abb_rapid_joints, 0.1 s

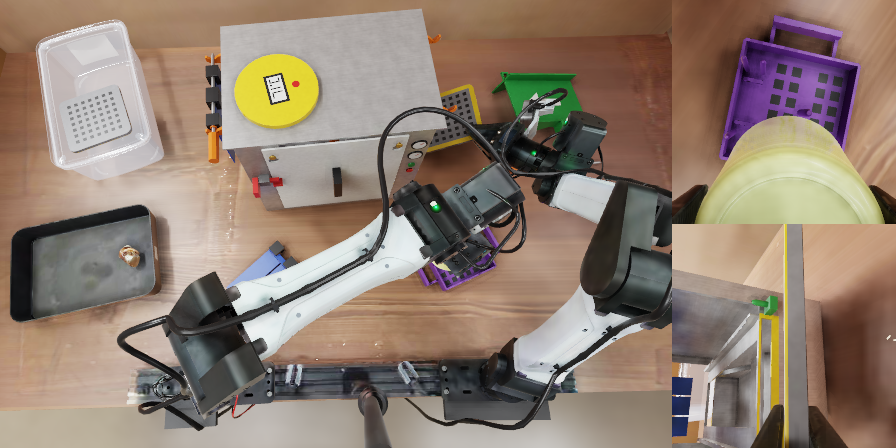R joints -17 114 55 23 -59 40, 460 -242 105, 65 69 -30, 3 -42 -91, 7. L joints -62 112 98 -51 3 -7, 227 -164 171, 16 -40 -90, -82 -56 10, 62. Camera 64 30 783, 30 0 -96, -2 -100 -1
T_ROB_R: MoveAbsJ [-16.8,113.9,55.4,23.4,-59.3,40.4], vmax, fine, tool0;
T_ROB_R: g_MoveTo 6.9;
T_ROB_L: MoveAbsJ [-62.2,111.9,98.0,-51.4,2.9,-6.5], vmax, fine, tool0;
T_ROB_L: g_MoveTo 61.9;

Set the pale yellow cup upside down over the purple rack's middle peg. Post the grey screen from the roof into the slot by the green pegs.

T_ROB_R: g_MoveTo 0.0;
T_ROB_L: MoveAbsJ [-64.4,115.9,100.9,-49.7,-2.1,-10.0], vmax, fine, tool0;
T_ROB_L: g_MoveTo 20.4;
